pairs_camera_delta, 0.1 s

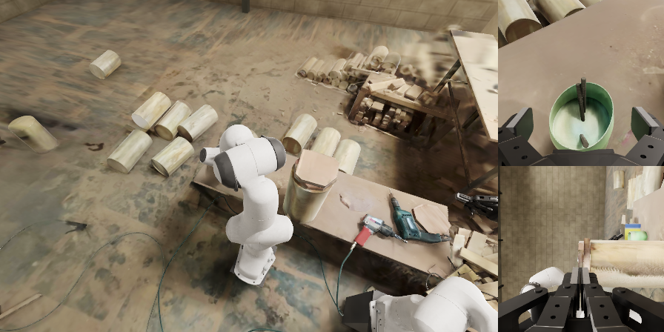R 834 125 867, -85 -42 30, 1 56 83, 1. L -10 -12 1285, 63 12 77, 49 70 -51, 85. Camera 1181, -1 -58 -82

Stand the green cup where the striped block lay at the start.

R: position x=+11 y=+2 z=-5 rotation rx=-1.1 ry=-0.9 rz=-0.3 grip=-1 | L: position x=+0 y=+0 z=+0 rotation rx=+0.0 ry=+0.0 rz=+0.0 grip=-1
